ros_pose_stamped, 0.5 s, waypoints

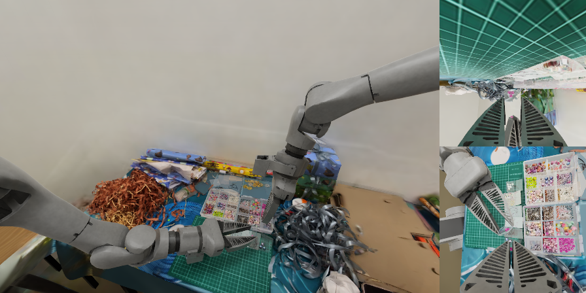R 402 -130 110, -19 23 -95, 93 -27 -25, 5. L 383 -79 60, 28 -92 -29, 96 29 0, 33. Base. Camera 44 24 622, 84 -1 -54, -1 -100 0
right_pose: {position: {x: 0.4022, y: -0.1299, z: 0.1098}, orientation: {x: -0.795, y: -0.587, z: 0.006, w: 0.151}}
right_gripper: {position: 0.0048}
left_pose: {position: {x: 0.3830, y: -0.0787, z: 0.0598}, orientation: {x: 0.477, y: 0.646, z: -0.355, w: 0.477}}
left_gripper: {position: 0.0330}
base: {forward: 0.0000, left: 0.0000, turn_left: 0.000}

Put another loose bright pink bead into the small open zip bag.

right_pose: {position: {x: 0.4272, y: -0.1178, z: 0.1029}, orientation: {x: -0.735, y: -0.630, z: -0.132, w: 0.213}}
right_gripper: {position: 0.0000}
left_pose: {position: {x: 0.3830, y: -0.0789, z: 0.0597}, orientation: {x: 0.477, y: 0.647, z: -0.355, w: 0.477}}
left_gripper: {position: 0.0297}
